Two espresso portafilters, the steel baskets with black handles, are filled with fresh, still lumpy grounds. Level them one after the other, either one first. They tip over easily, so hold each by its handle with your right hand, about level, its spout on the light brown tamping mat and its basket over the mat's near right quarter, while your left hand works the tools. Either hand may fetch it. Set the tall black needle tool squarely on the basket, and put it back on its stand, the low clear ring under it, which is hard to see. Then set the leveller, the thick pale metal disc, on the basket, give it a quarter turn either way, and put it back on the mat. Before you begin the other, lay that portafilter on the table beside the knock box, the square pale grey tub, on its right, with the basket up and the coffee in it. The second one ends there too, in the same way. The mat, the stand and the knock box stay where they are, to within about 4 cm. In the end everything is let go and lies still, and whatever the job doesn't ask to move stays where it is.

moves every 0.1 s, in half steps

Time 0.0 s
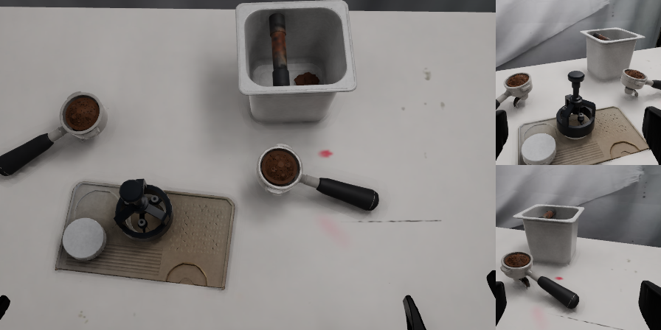C569 R562670282473517595596499528100 L443668271536519591593498464100

L498496504490496493500
L494490506483490485500
L491478512473484478500
L491468518468482472500
L493466524466480470485
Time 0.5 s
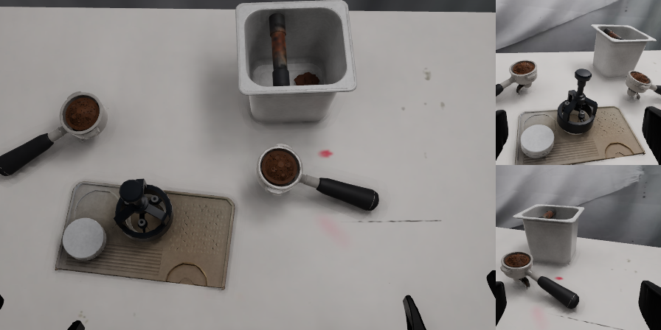C569 R562670282473517595596499528100 L441664273530528591595484473097

L494464528466478468485
L494468532466476468476
L496468534466476470483
L496472538468474470476
L496474540468474470483
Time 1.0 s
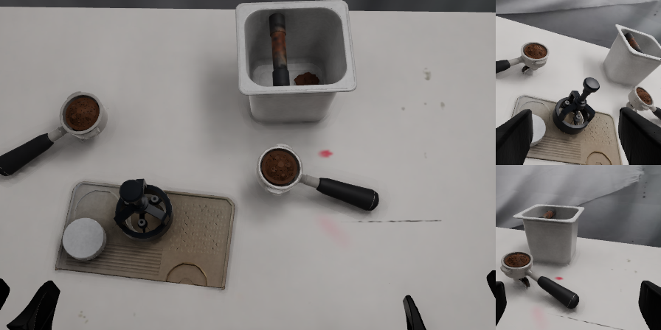C569 R562670282473517595596499528100 L440658279522543588592462495060

L498476542470472470491
L497478544470472470500
L495480548472470472500
L493480550473470474500
L493486552473470474500
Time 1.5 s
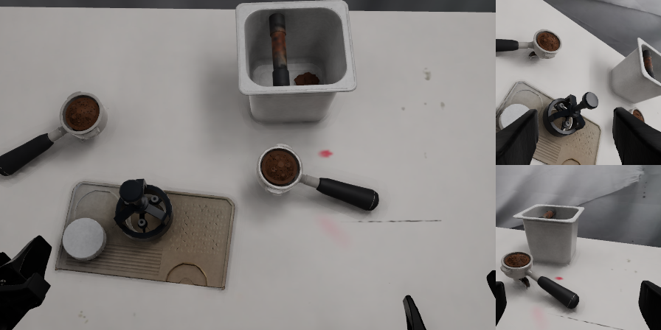C569 R562670282473517595596499528100 L439654288515556581581445522055

L491490554473468474500
L491496558473468476500
L491498558473468474500
L491502560473466474500
L489506559475466477500
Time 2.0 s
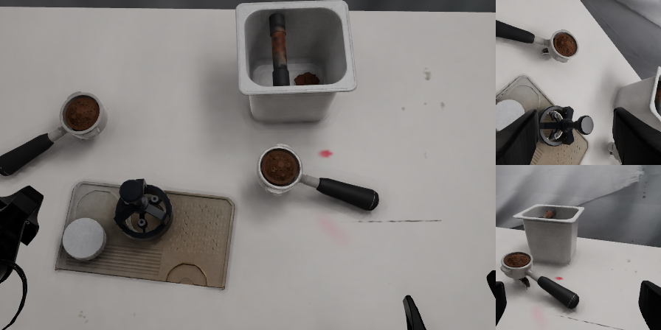C569 R562670282473517595596499528100 L437653300508568573563440549055

L489512559475466475500
L489516559475464475500
L486518561475464477500
L486520561475464477500
L484526561475464477500
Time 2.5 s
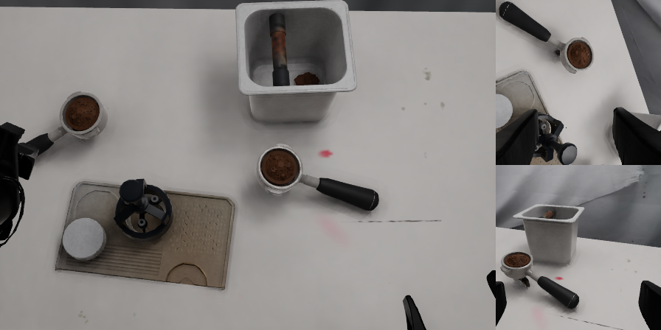C569 R562670282473517595596499528100 L434657313502579561538443573055

L485530559475464477500
L483536557477462477500
L481538557477460477500
L479544555477460479500
L479546555477460479500
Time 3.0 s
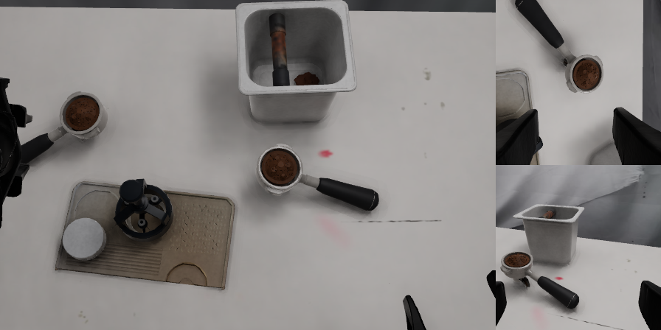C569 R562670282473517595596499528100 L430664325500587549509452587055

L477550553477460481500
L477552551477460481500
L475556549477460481500
L473560547477460481500
L472564542477462483500
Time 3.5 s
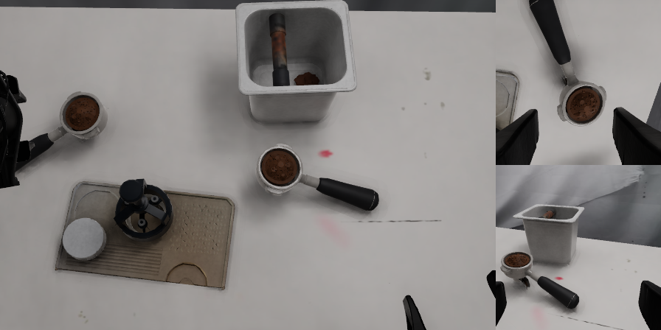C569 R562670282473517595596499528100 L424675335499594535479466592055

L472568540479462485500
L483548525485474489500
L487544519486476491500
L487540515486480491500
L489536513488482491500
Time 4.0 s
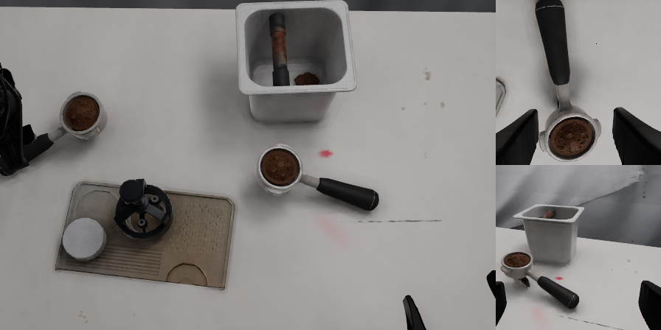C569 R562670282473517595596499528100 L420686341499597525461477589055

L492538508486486493500
L496534506488490495500
L498530504488494497500
L500524500490496497500
L500520498492498498500
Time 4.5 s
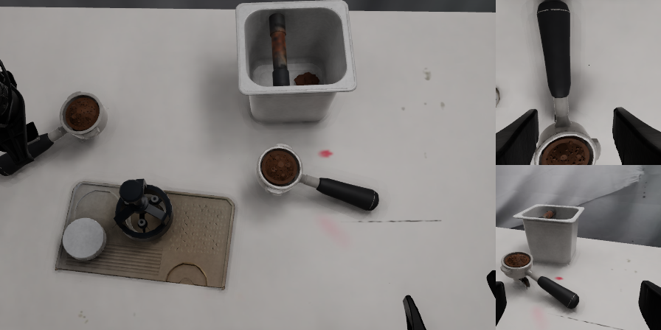C569 R562670282473517595596499528100 L418692343500598520455482588055

L500518498492498498500
L502518500492500498500
L504520500492500498500
L504518498492500500500
L504512498494500500500
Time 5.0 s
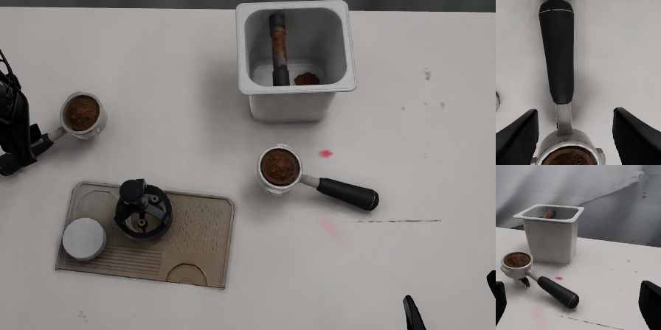C569 R562670282473517595596499528100 L418695343501599516455486588055

L502506496
L500502496
hold
hold
hold
hold
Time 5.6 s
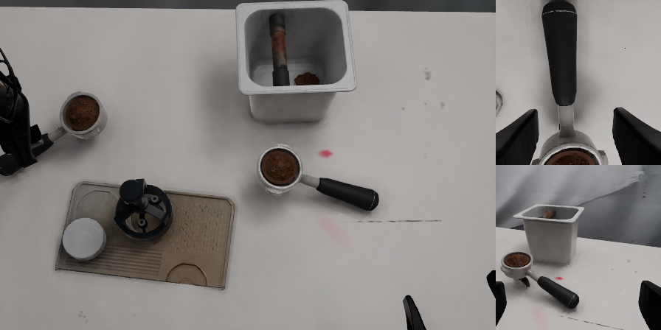C569 R562670282473517595596499528100 L418695343501599515455487588055

hold
hold
L502520500496500500500
L502538498492498500500
L502552498488498499500
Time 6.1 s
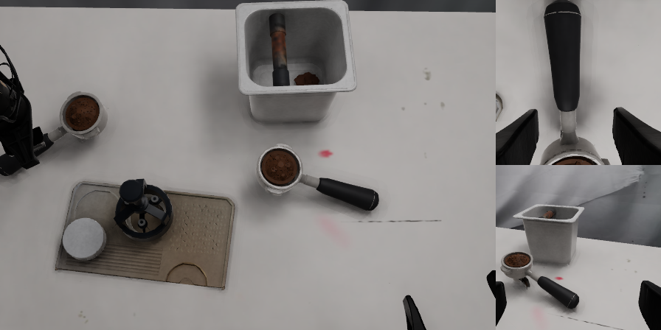C569 R562670282473517595596499528100 L418699342501599512454490588055

L502556498486500499500
L502554498486500499500
L504554496486500499500
L504544496490500499500
L504538498492500500500
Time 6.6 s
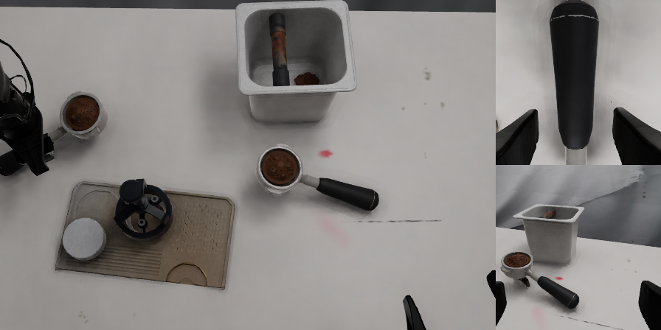C569 R562670282473517595596499528100 L418710342502600503454498589055

L504526500
L504518502496502500500
L504508502498502500460
L504504502500502500460
L504500500500502500460
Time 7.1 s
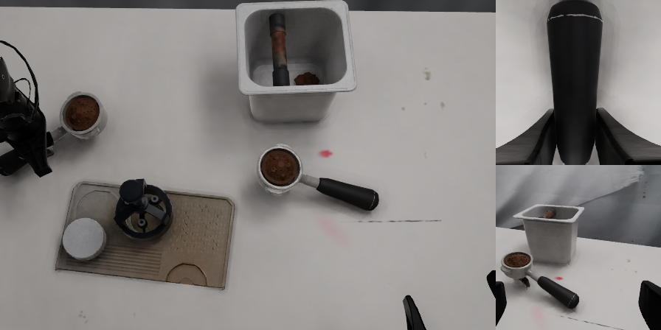C569 R562670282473517595596499528100 L418713342502600501453500588028

L504500500500502500474
L504500500500502500474
L504500500500502500474
L498468504510502507490
L492436508517500515490
L496414504521506521490
L502392506525512523490
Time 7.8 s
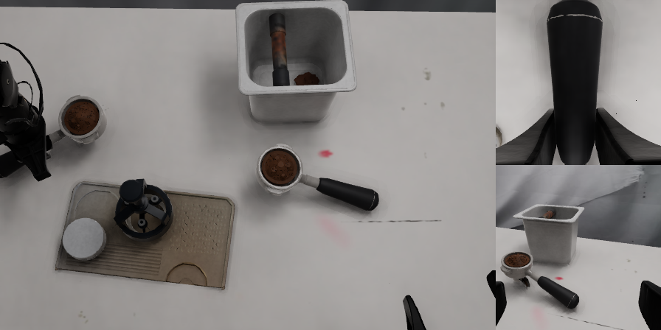C569 R562670282473517595596499528100 L418710340495600502455496589028

L531392520527526518490
L557402525523536509490
L551428523518532505490
L561438520514538503490
L569438522516542501490
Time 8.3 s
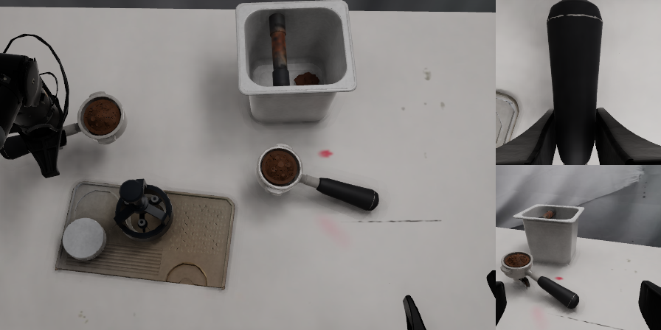C569 R562670282473517595596499528100 L427701341491599509476489596028

L553440521516532499490
L563436522516536499490
L571434520516540497490
L583432517514548499490
L591434513514552497490
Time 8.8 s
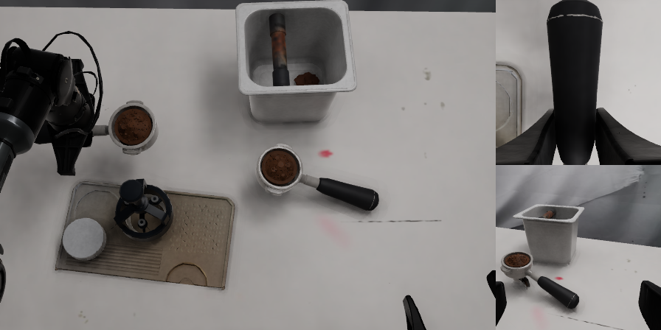C569 R562670282473517595596499528100 L440698342494599511503489599028

L592434507514552497490
L586436503514552497490
L580436499516552499490
L576434498516552499490
L574434494516552497490
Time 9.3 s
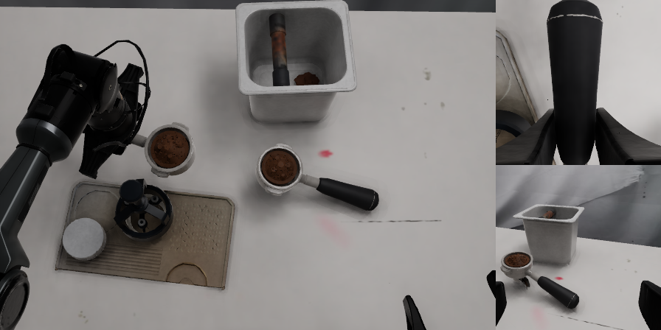C569 R562670282473517595596499528100 L455695339498599513538489592028

L571438488514552497490
L567442484512552497490
L561446477512552499490
L558448473510552499490
L554448471510552499490
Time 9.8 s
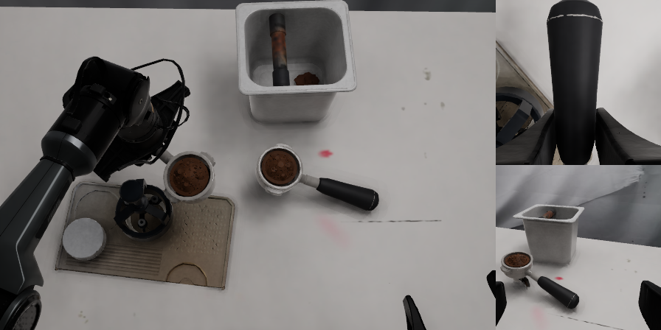C569 R562670282473517595596499528100 L467692334501599513568489572028

L552448473510552499490
L550450471512552499490
L548452471512552499490
L544454468510552499490
L542456470510552499490
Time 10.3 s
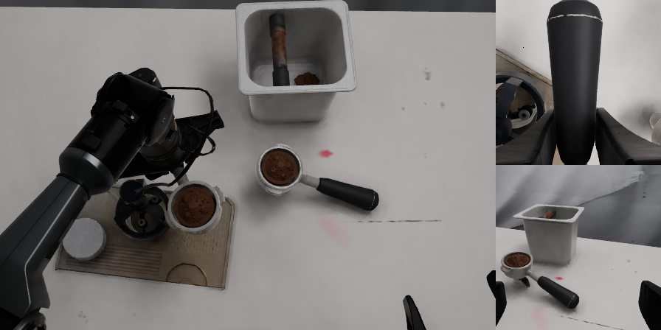C569 R562670282473517595596499528100 L475690327504599512590491543028

L540458468510552499490
L538458468510550499490
L536460466510550499490
L534462466510552499490
L532464466510552499490
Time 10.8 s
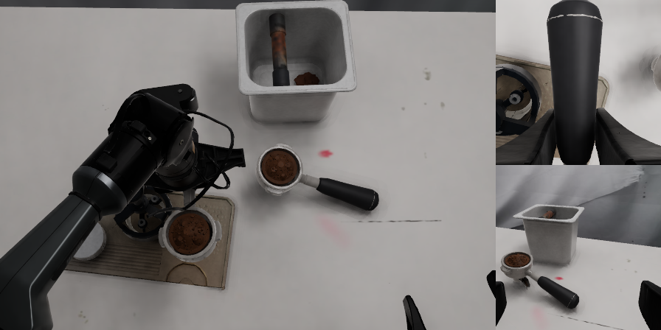C569 R562670282473517595596499528100 L481689319505599510599494510028

L530466466510552499490
L528466466510552499490
L528468468510552499490
L528470468510552499490
L528472470508552498490
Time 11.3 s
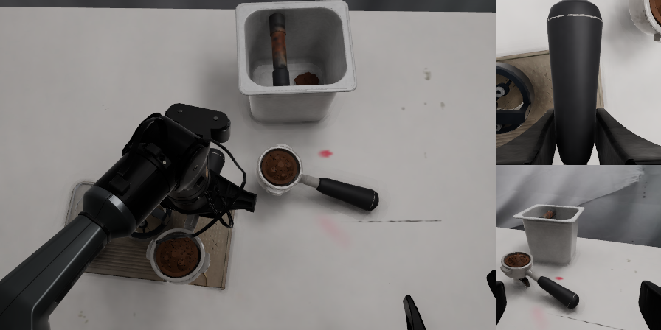C569 R562670282473517595596499528100 L485689312505600507597497474028

L526474469508552498490
L526476471508552496490
L524478471508550498490
L525484475508550498490
L527488480508552498490
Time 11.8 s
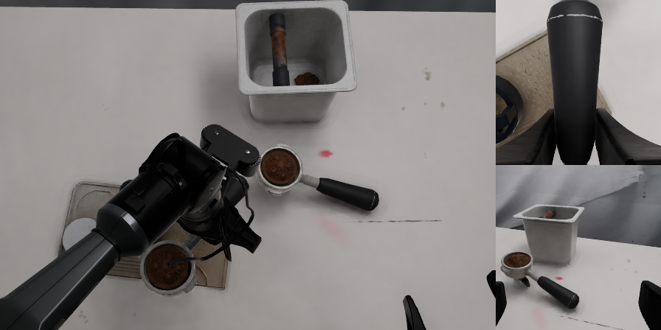C569 R562670282473517595596499528100 L488691305504600504582499442028

L525496483508552500490
L525502485508552500490
L527508490508552502490
L527512492508552504490
L530516498508552504490
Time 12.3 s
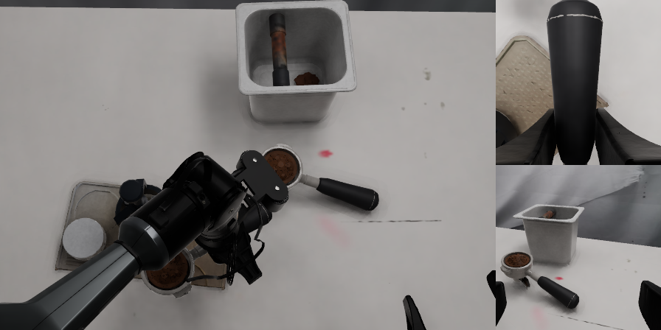C569 R562670282473517595596499528100 L493695300502600502557501418028

L532516504508552504490
L532520504508552504490
L532520504508550504490
L526504507508534500490
L522502507506524500490
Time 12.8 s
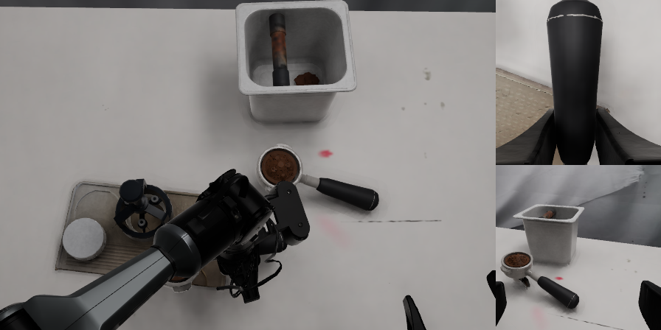C569 R562670282473517595596499528100 L496704298497600500529501404028

L518500509504518500490
L516502509504516500490
L514494509504512498490
L512492509504508498490
L509490511504504498490
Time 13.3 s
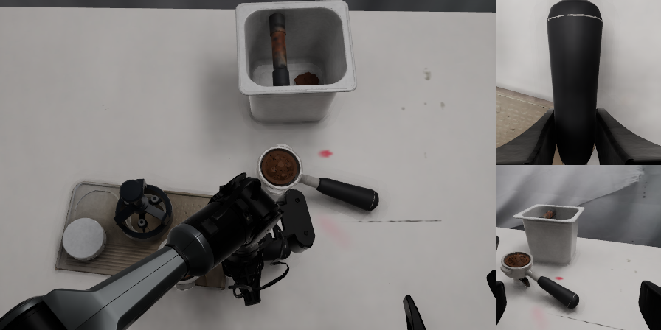C569 R562670282473517595596499528100 L498708298495600498523500403028

L509492511
L507494510504502498490
L508494508504502500490
L507492510
L509484511
